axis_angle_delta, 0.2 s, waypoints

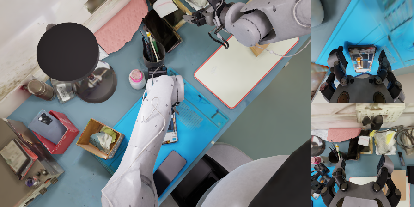R 507 -359 222, 77 -1 -64, -1 -100 0, 98. L 371 -96 18, 0 -1 -100, -62 -79 1, 95. Camera 271 45 998, 12 -12 -99, -69 -72 0

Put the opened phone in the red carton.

right position: 0.0 0.0 0.0; rotation: -0.67 0.22 -0.71 0.1; gripper: 9.9
left position: 0.2 0.1 -0.5; rotation: 0.73 -0.64 -0.24 0.3; gripper: 9.2
